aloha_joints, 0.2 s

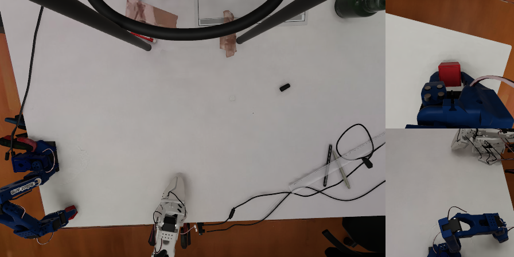R joints 79 -9 42 43 98, 46 -190 24, 5 -25 -97, -96 -28 2, 29. Camera 453 293 751, 0 -26 -97, 100 0 0
[1.374, -0.165, 0.729, 0.748, 1.712, 0.26]

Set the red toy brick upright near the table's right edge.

[1.387, -0.154, 0.732, 0.741, 1.716, 0.14]
